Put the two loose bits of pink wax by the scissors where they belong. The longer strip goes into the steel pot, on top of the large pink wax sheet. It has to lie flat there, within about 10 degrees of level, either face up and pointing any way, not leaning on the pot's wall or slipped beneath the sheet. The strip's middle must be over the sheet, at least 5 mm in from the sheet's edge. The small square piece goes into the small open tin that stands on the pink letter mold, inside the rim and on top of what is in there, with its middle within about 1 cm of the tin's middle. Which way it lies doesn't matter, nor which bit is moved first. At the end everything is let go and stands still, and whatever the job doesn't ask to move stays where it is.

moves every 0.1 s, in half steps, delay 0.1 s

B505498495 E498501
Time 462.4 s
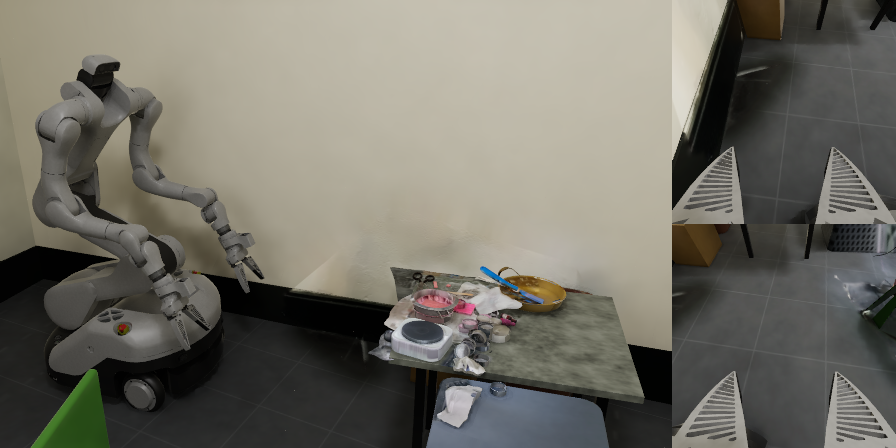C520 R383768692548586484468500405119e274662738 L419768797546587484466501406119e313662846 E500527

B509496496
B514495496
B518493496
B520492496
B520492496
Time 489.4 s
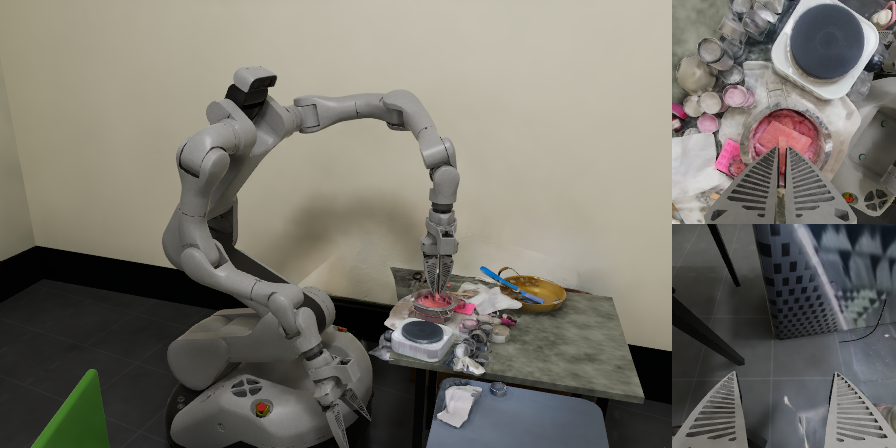C520 R513768569545586477453501412119e413662633 L571692629500600500400500497008e544562688 E500527

hold
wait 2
L500510500
L500520500
L498528501
L498530501e492502481
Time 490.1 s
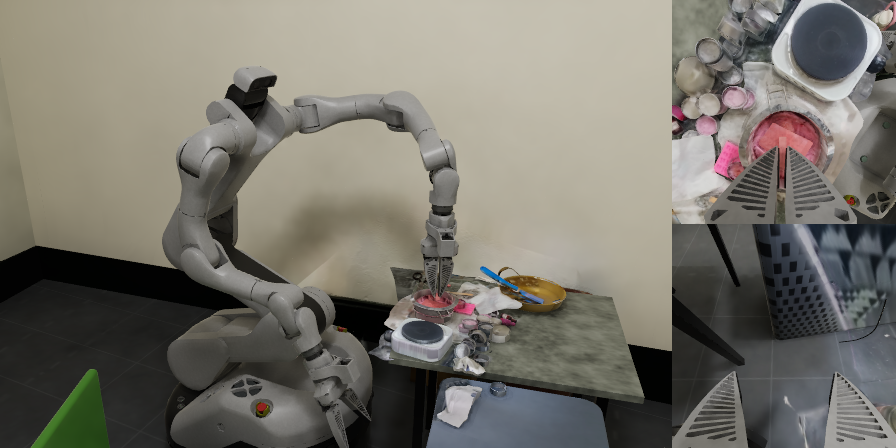C520 R513768569545586477453501412119e413662633 L571694628500600500400500497008e544563687 E500527

L498528501e490496481
L504514491
L502510495
L498512501
L498510501
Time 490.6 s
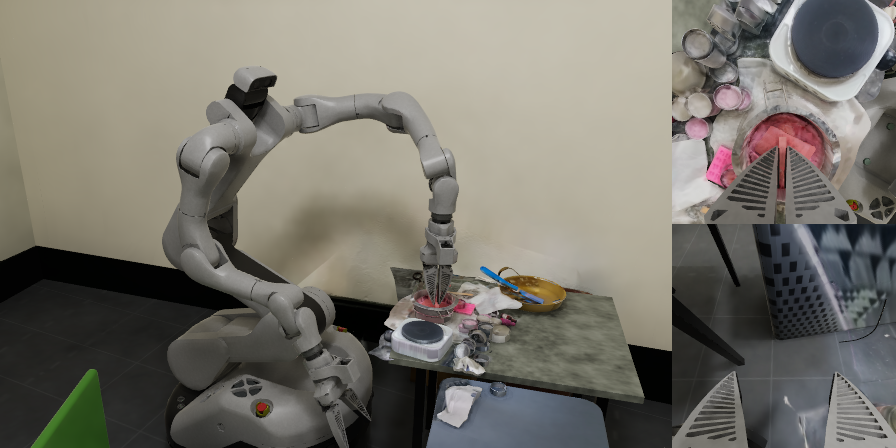C520 R513768569545586477453501412119e413662633 L571700628500600500400500497008e543564684 E500527

L498506501e491490487
L499504503500500500509e491488487
L503496494
L501498497
hold
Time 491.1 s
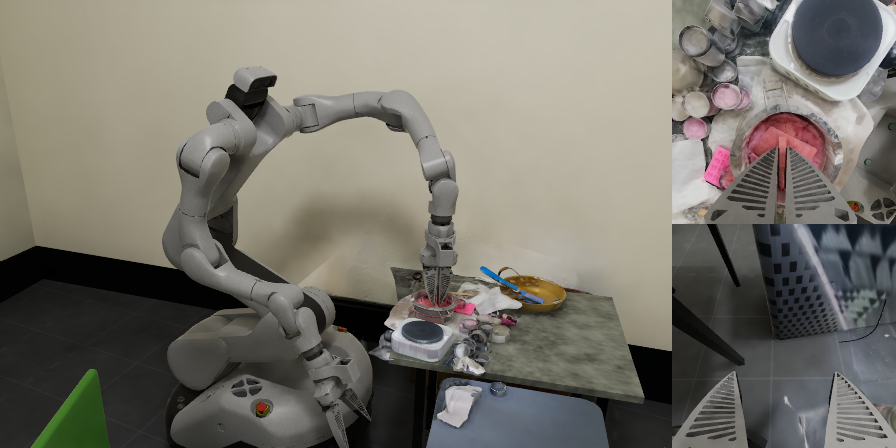C520 R513768569545586477453501412119e413662633 L571701628500600500400500497008e542563683 E500527

hold
L501500502502500499514
L501500502502500499507
hold
hold
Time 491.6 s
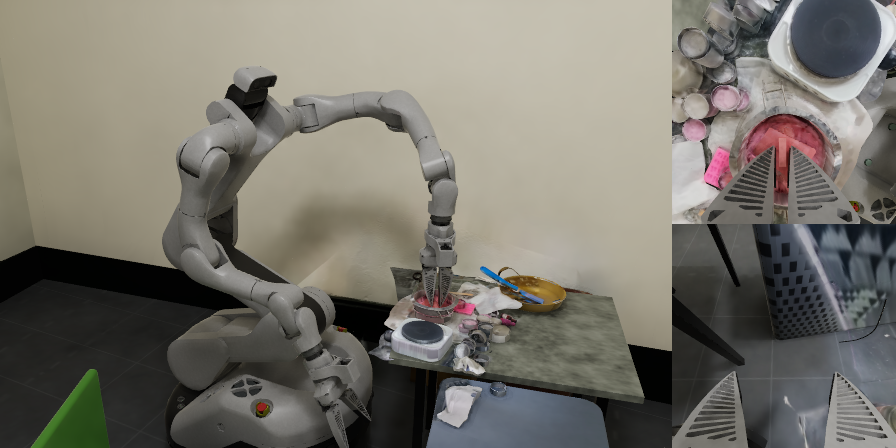C520 R513768569545586477453501412119e413662633 L571701628500600500400500497016e542563682 E500527

hold
hold
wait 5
L499480503
L500462504
L517438539498490501500
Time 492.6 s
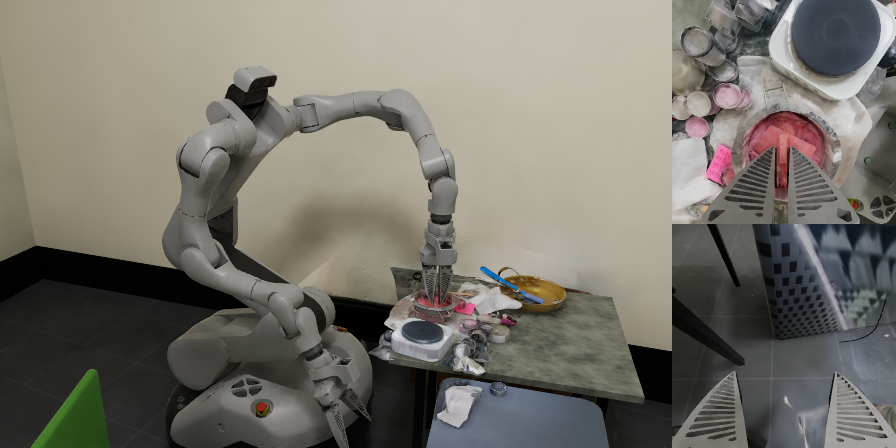C520 R513768569545586477453501412119e413662633 L571699629501600501400501497015e542561684 E500527

L529420571498482501500
L546438598499462498508
L550468612499446498508
L552498620497436499506e514490588
L553514622497432499500e510496581
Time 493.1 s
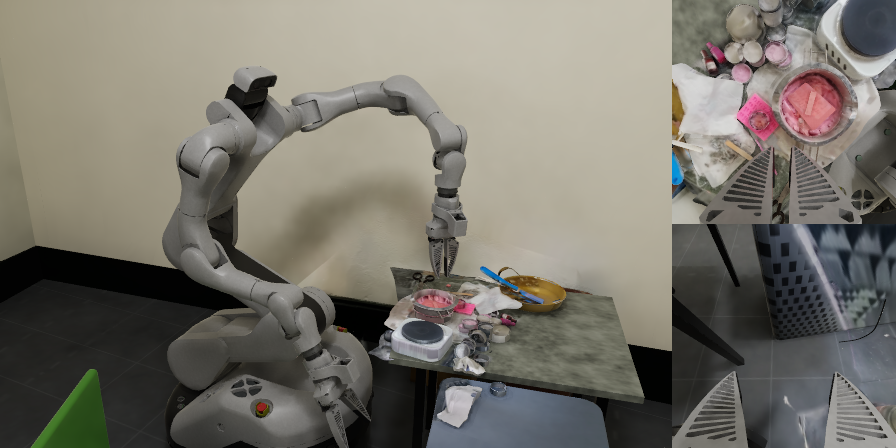C520 R513768569545586477453501412119e413662633 L579688651500600501406500466021e546554701 E500527

L558526603496434497500
L555542600496438497500
L542558582499452498500
L530566559497466499500
L515554528497484499500
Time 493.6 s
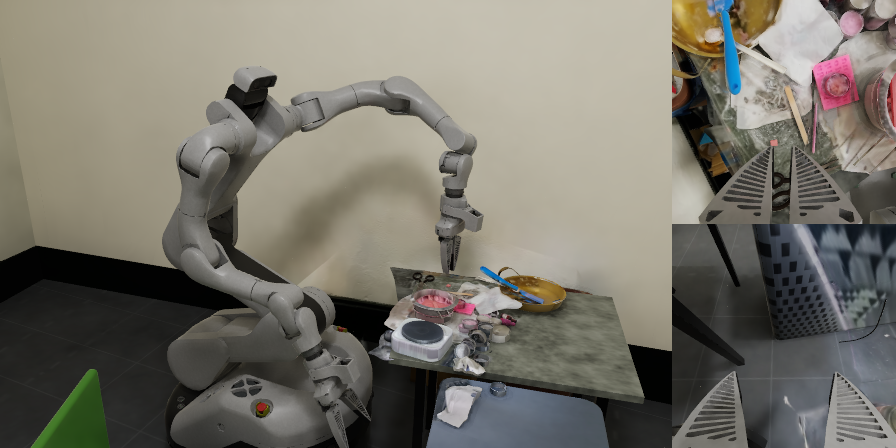C520 R513768569545586477453501412119e413662633 L590698676500600501434501425022e548558717 E500527

L507540512
L505520502
L504508498
L505502497
L505502497
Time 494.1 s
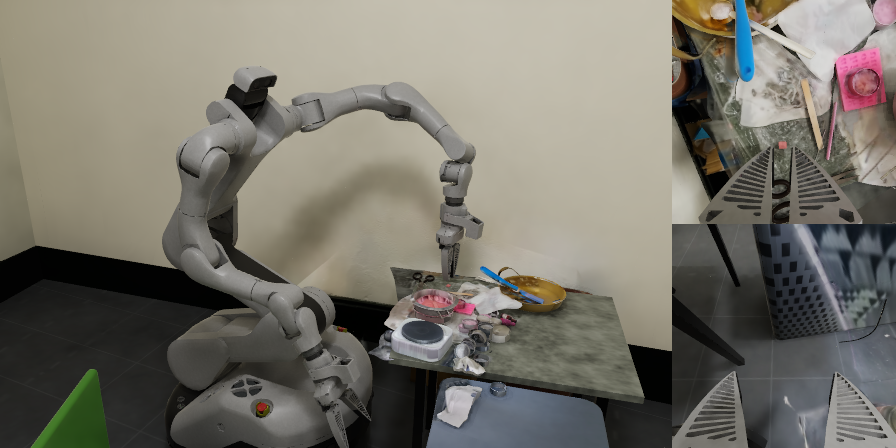C520 R513768569545586477453501412119e413662633 L590704680500600500437500422022e549562718 E500527

L505502497
L505500497
L503500496
hold
hold
hold
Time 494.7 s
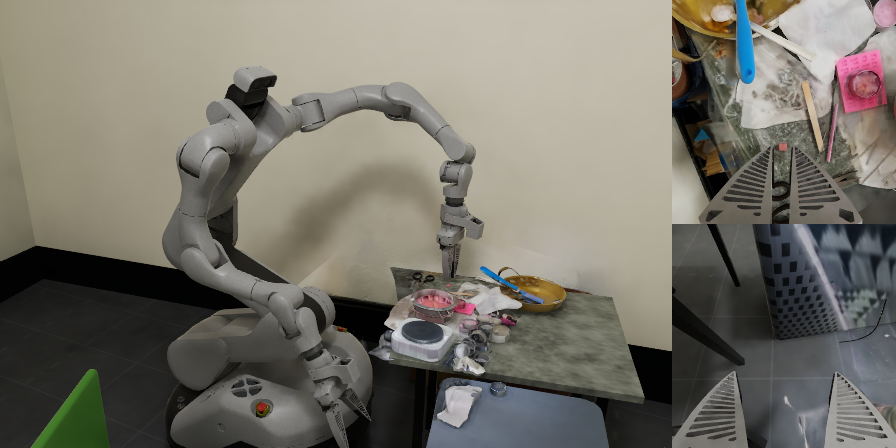C520 R513768569545586477453501412119e413662633 L591704679500600500438500422022e549562718 E500527

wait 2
L500506500500498500500
L500514500500494500500
L499518498
L499520498501496502500
L497518499
L496514497
